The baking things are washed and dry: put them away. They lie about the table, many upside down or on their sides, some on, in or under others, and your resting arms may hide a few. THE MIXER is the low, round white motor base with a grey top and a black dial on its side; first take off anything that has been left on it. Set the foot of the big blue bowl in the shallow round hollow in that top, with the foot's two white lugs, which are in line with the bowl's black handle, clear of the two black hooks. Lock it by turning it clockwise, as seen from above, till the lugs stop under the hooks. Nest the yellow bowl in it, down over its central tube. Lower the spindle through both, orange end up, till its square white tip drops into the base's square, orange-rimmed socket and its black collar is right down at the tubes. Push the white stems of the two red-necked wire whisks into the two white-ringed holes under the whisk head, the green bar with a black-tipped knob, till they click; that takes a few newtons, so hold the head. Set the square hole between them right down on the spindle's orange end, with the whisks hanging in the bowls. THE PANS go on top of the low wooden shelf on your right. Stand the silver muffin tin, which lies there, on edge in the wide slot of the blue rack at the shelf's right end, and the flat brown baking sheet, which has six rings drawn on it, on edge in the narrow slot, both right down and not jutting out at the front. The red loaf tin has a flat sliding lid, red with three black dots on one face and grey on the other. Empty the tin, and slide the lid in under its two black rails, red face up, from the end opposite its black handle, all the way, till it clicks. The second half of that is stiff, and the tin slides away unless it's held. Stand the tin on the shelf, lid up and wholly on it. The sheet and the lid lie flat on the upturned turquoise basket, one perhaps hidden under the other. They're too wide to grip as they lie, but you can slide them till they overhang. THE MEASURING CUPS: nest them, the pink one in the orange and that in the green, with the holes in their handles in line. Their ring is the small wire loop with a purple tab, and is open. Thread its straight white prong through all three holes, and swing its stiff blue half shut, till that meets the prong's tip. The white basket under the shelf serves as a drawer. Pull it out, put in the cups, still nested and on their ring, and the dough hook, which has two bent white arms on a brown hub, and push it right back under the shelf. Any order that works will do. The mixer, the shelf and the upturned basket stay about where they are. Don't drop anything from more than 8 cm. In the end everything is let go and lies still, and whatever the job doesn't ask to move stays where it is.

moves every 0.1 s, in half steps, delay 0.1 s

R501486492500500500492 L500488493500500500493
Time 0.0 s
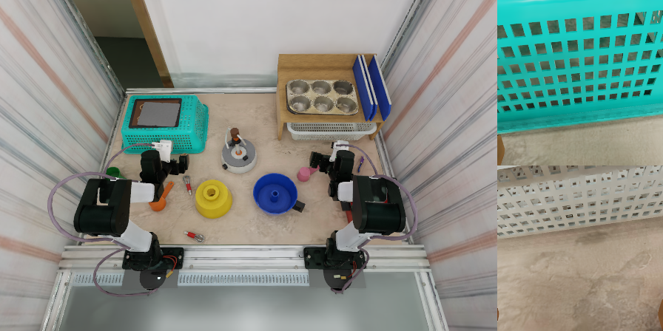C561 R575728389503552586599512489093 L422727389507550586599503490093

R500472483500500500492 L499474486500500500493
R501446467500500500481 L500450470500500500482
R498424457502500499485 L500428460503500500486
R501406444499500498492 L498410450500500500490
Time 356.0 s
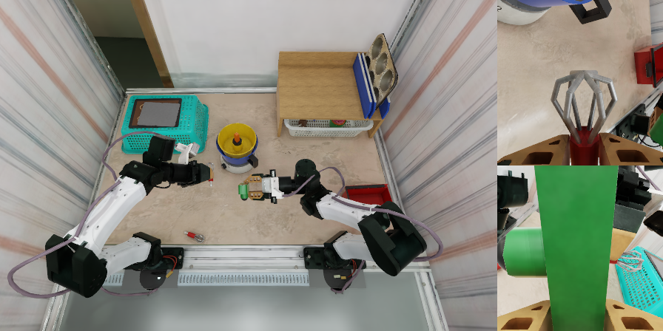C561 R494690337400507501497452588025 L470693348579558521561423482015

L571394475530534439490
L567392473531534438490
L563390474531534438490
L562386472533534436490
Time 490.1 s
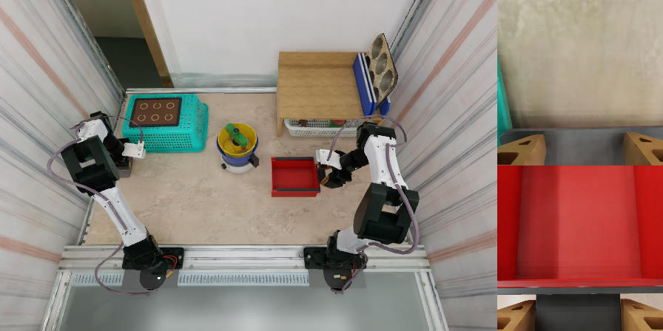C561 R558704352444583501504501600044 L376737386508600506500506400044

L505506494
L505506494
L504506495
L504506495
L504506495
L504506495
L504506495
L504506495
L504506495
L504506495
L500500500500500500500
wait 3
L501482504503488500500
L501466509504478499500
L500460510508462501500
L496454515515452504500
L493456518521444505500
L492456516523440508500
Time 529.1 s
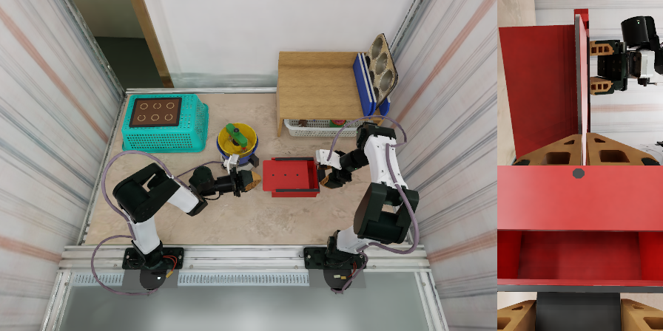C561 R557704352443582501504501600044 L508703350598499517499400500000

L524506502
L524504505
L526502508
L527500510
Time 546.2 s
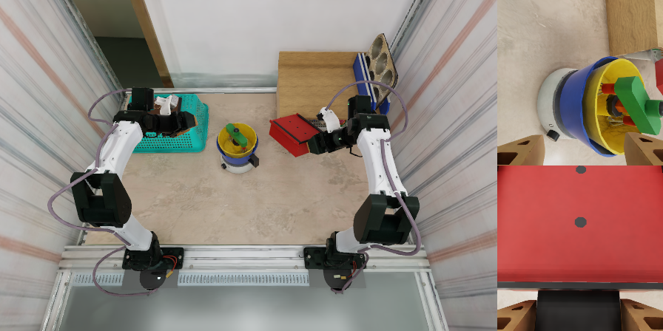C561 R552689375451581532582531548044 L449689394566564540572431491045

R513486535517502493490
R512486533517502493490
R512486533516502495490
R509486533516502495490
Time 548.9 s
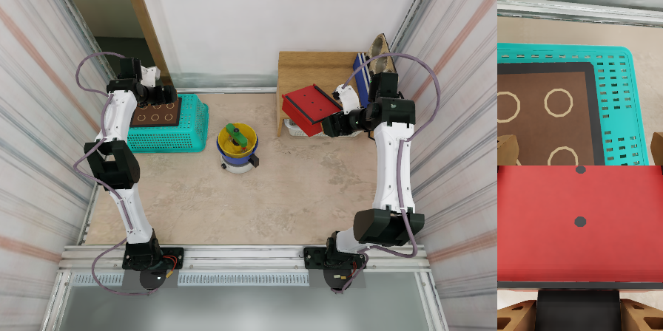C561 R559664377461578549587513548044 L416693433520578560598479495076

R472524458475492516490 L430524546500486534506
R472526458475492516490 L436520542501488532500
R473524460476492515490 L444530539497488527500
R476520463479492513490 L452536530497490522500
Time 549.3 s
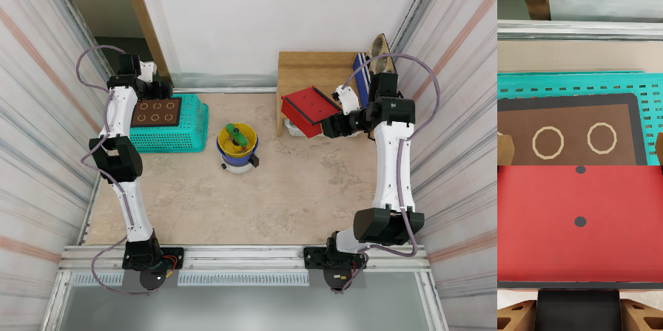C561 R558664376459578547586516548044 L409694440509577563600491497082

R480518470483494510490 L462534526496490518500
R486514478488496507490 L472540516495492514500
R492512486491498504490 L479536515497494510500
R496510491494498502490 L482532513499494508500
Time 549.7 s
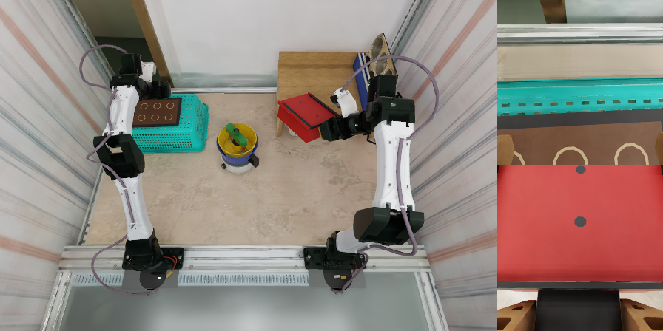C561 R556665373455579541584523549044 L405699444503578562600497499082

R499508496 L484524512500494507500
R500506497 L483522515500494507500
L486524515500494507500
L486528518500494507500
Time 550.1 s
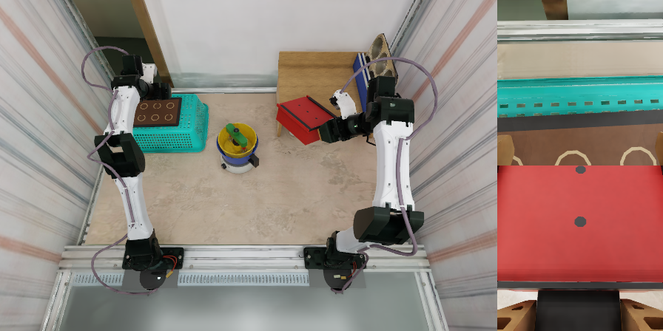C561 R556666372454580539584525549044 L405701444503579562600498499082

L487526519502494506500
L487520519504494505500
L489512518504494505500
L489506515504494505500
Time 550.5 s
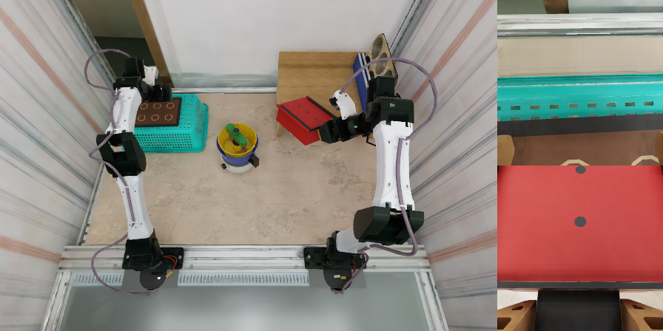C561 R556667372454580539584525549044 L405705446502580560600498499082

L489504513504494505500
L490504510504494505500
L489504508504494505500
L489504508504494505500
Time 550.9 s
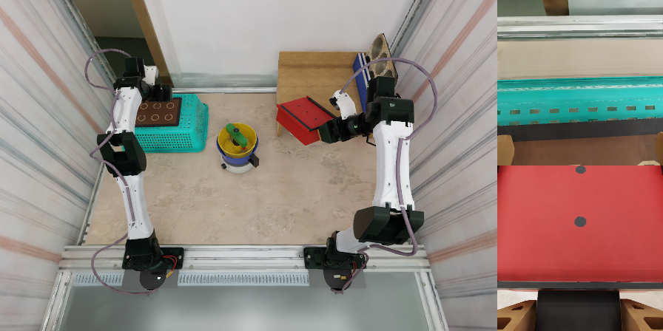C561 R556667372454580539584525549044 L404705446502579561600498499082

L492506506502494503500
L494508502
L497512500
L500514497
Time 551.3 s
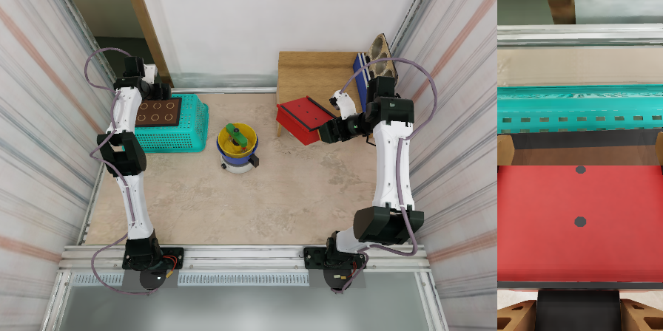C561 R556667372454580539584525549044 L403704448499577563600500501082

L502512496
L502508496
L503504498
L503504498
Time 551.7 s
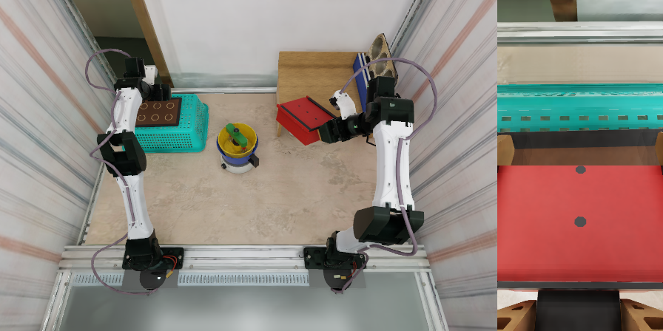C561 R556667372454580539584525549044 L403705447499578562600501501082

hold
hold
R505506531505510496490 L502504506
R510512562507520492490 L503508510
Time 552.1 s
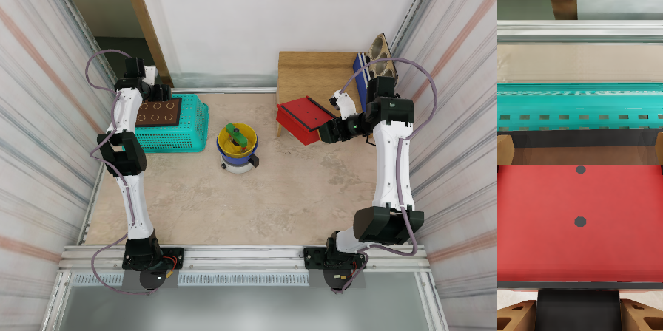C561 R556667372454580539584525549044 L403706447499578562600500502082

R512512563507520492490 L501506512
R515514581510526490490 L503502518
R520514592512532489490 L503490520
R518510579513528491490 L502484516
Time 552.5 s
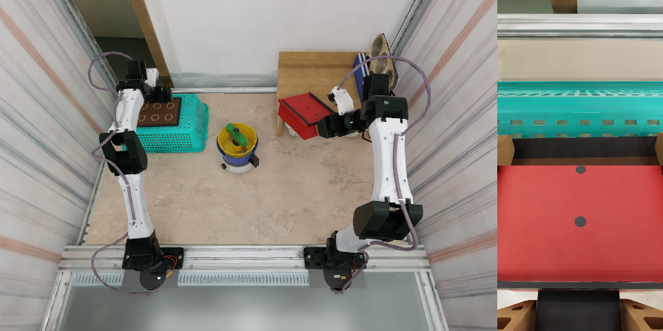C561 R556670380460580544588521542044 L403709450499579562600500502082

R521510589515530489490 L501490512
R524510597516534488490 L500498507
R520504585516530488490 L501498504
R521504593519532489490 L501500502
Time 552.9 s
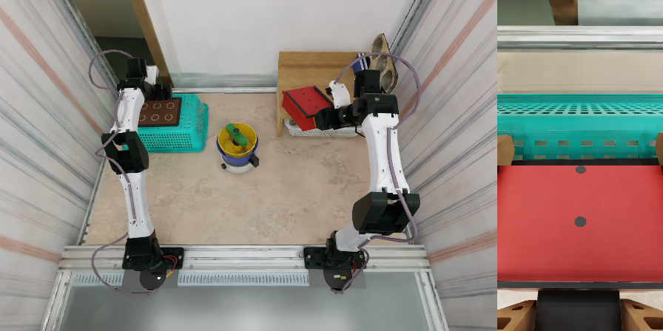C561 R557673389467581549592517535044 L402709452499578563600500502082

R526500600521536487490 L501500502
R525496588519532489490 L501494502
R526498597521534487490 L502494499
R528490603524536485490 L500492497
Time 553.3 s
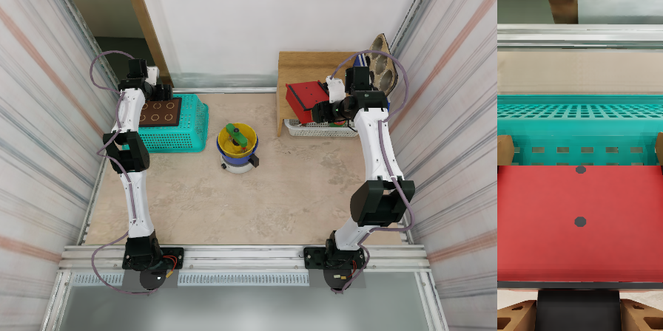C561 R559677398475581553596513525044 L402711452499578563600500502082

R525478591526532488490 L500490497
R526472603528534487490 L500490497
R529464610532538486490 L500490497
R526458600532534486490 L502492499
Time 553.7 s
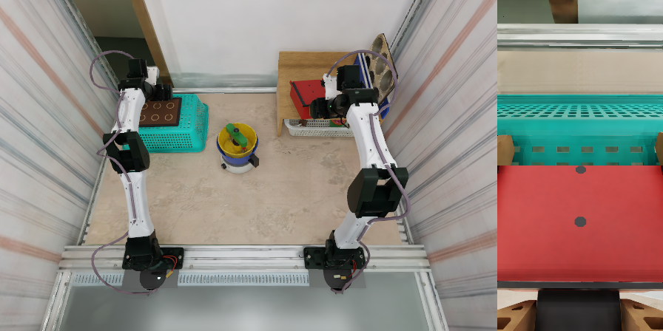C561 R560683407485582556599508515044 L402710452499578563600500502082

R526470597532532486490 L500496497
R529476593531532488490
R526470583529528489490 L500504497
R524470574527524490490
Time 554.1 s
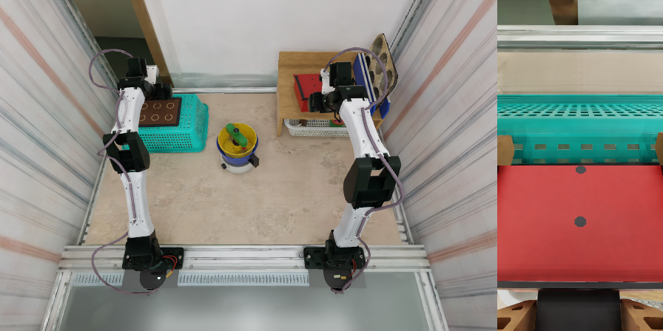C561 R561687417493580560600504506044 L402709452499578562600500502082

R520468562527522493490
R517470557527518493490
R516480555525518494490
R515488551522516493490
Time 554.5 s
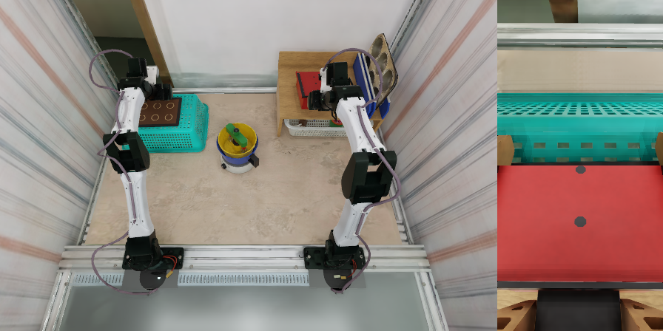C561 R562689421497578562600502502044 L402710452499579562600500502082

R515496544520514493490
R516502538518514494490
R515498534515514494490
R513494535515514494490
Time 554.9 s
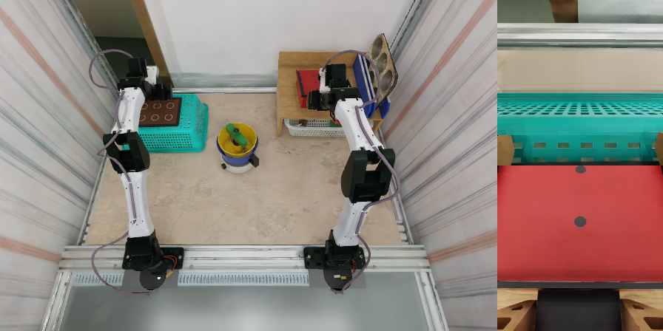C561 R562691424497577564600502501044 L402710452499579562600500502082

R514498532515514494490
R514502532515512494490
R515506531512512493490
R514502527511512495490
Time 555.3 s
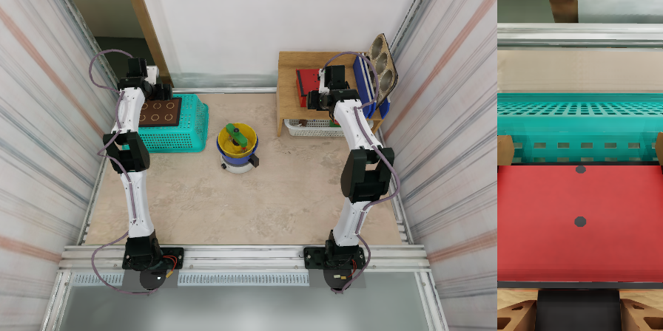C561 R562692425498575566600502501044 L402710452499579562600500502082

R515500524508512494490
R514500522508512494490
R514500522508512494490
R514500522508512494490
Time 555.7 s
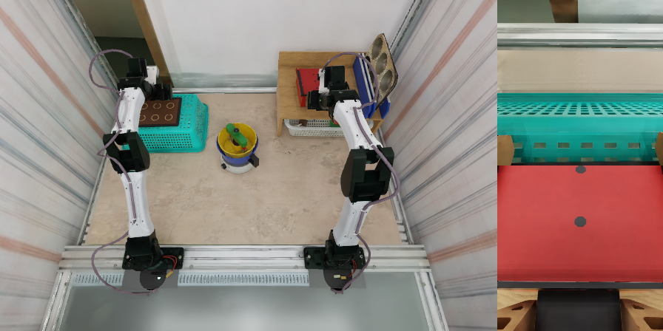C561 R562692426498575566600502501044 L402710452499579562600500502082

R514500522508512494490
R513498518508512494490
R511496512506510495490
R509494506505508496490
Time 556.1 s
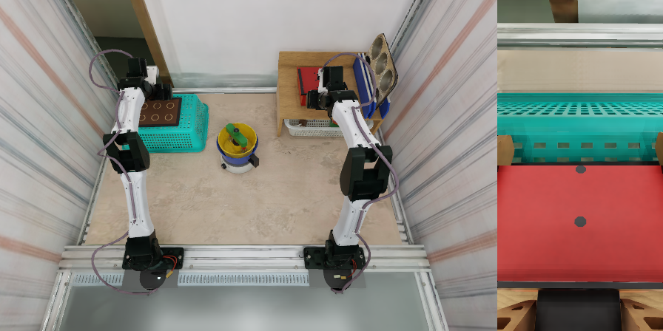C561 R563693428501573568600500498044 L402710452499579562600500502082

R508492504
R504492505
R500492503
R498492504
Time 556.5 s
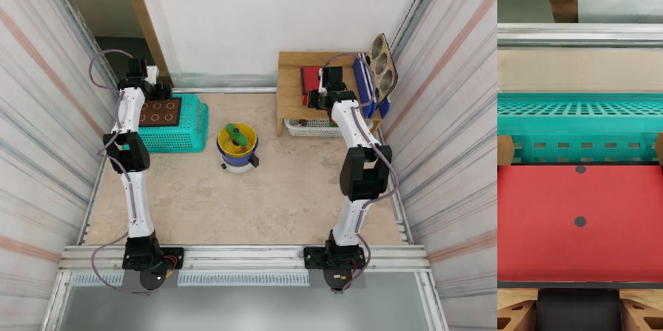C561 R565693428505573568600499495044 L402710452499579562600500502082

R497494502
R498494501
R497496500
R497496500
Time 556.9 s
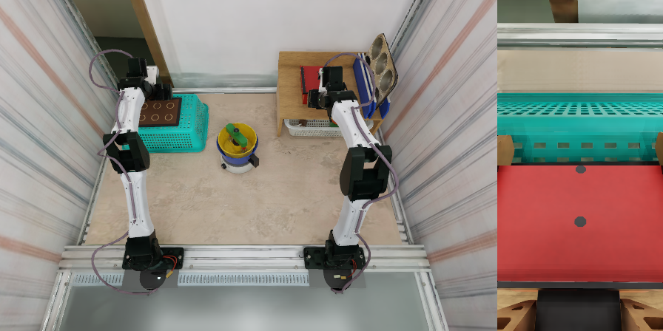C561 R564692428504572569600499495044 L402710452499579562600500502082

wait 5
R499502498 L501502502
R499506498 L501506502
R499510498 L501510502
R499510498 L500514500
R499510498 L500518497
R499512498 L502520496
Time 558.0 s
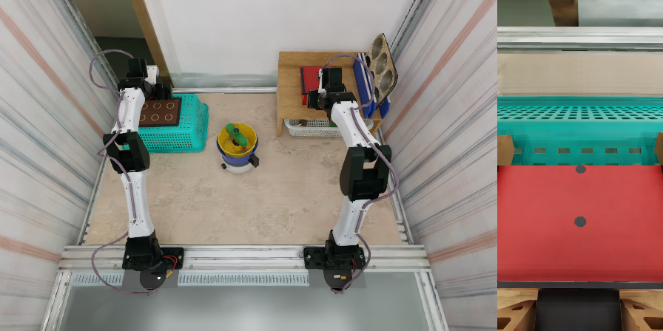C561 R564694429504572569600499495044 L402710453499578563600500502082

R499510496 L502510496
R498508494 L502506496
R500508493 L501506494
R500508493 L502506493
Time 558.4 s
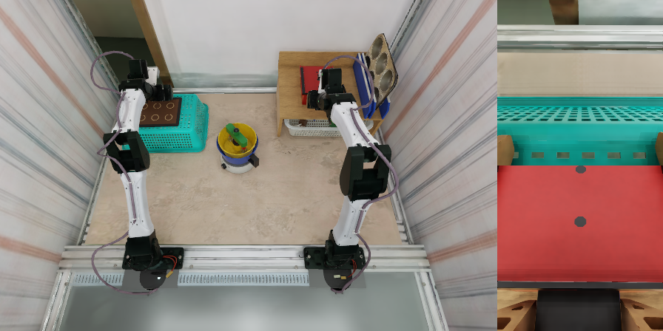C561 R564694429504571570600499495044 L402711453498578563600500502082

R500508493 L501506492
R500508493 L501506492
R500508493 L503506490
R500506493 L503506488494502499500
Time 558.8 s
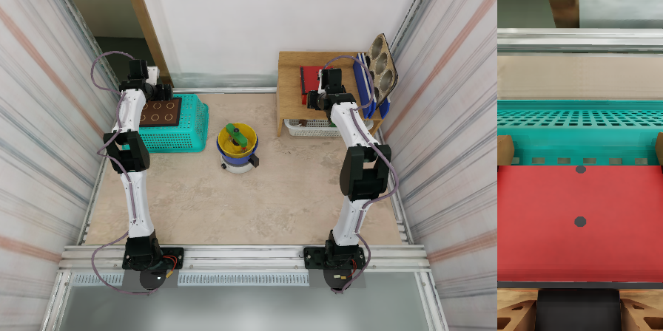C561 R564694429504571570600499495044 L402711454498577564600500502082

R500506493 L504506485493502500500
R501506492 L504506485493502500500
R501506492 L502506486493500500500
R501506492 L503506488493500500500
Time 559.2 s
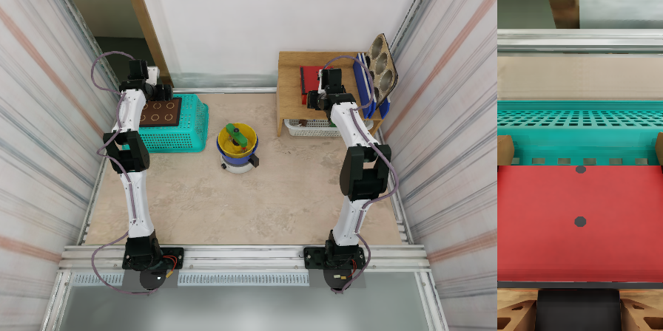C561 R564694429504571570600499495044 L402711454498577564600501502082

R501506492 L503506488494500499500
R501506492 L503504490
R501506492 L503504490
R501506492 L501504494
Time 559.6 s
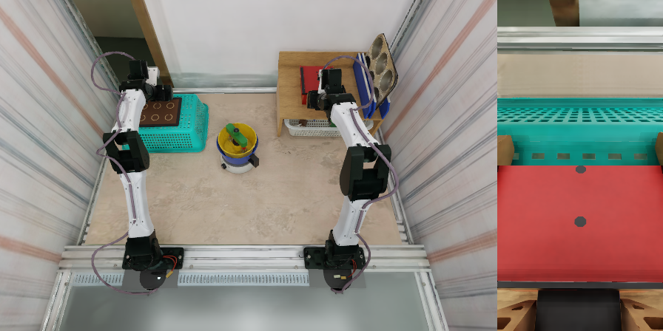C561 R564694429504571571600499495044 L402711453498577564600501502082

R501506492 L502504496
R500506493 L502504496
R500506493 L500504497
R500506493 L500504497
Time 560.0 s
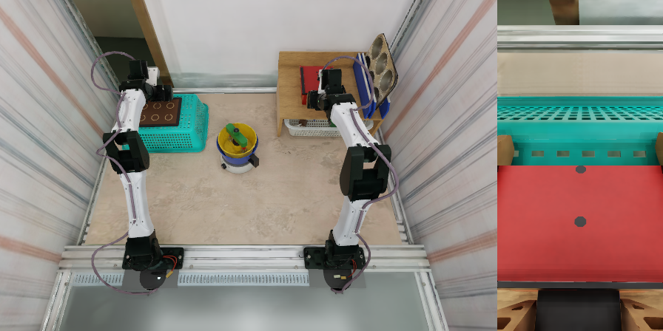C561 R564694429504571571600499495044 L402711453498577563600501502082

R501504494 L502504499
R500504493
R500506493
R501506494
R501506494
R501504494
R501506494
R502506496
R500504497
R500504497
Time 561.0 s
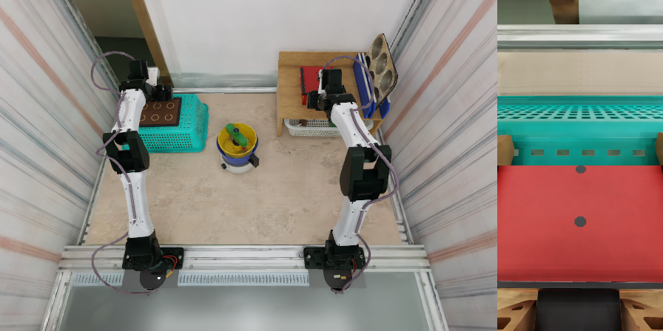C561 R564694429504571570600499495044 L402711453498577563600501502082

R500504500498500501524 L501504492
R500502500498500501524 L501504484
R500502500498500501522 L499504478
R499490513508500501500 L497504482
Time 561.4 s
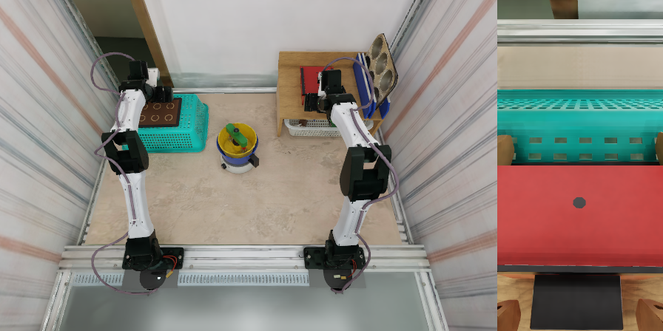C561 R565697426505575566600498495067 L403711450498578562600501502082

R499484518511500502500 L496504488
R499484518511498502500 L495504489
R498474511511498502500 L495504489
R498466501510500500500 L493506488
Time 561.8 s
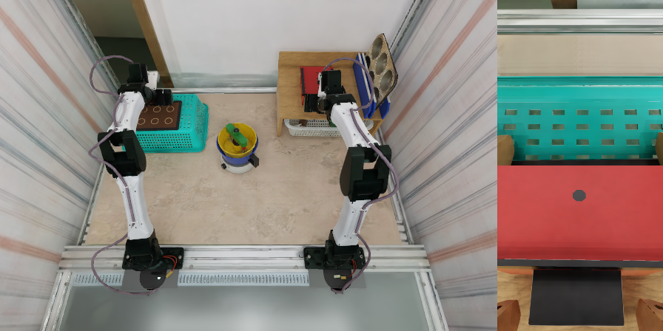C561 R564697427504575567600499495067 L403711446498579562600501502082

R499460488508500501500 L493506488
R500452480507500500500 L492506486
R500450473 L492506486
R499456468 L492506486
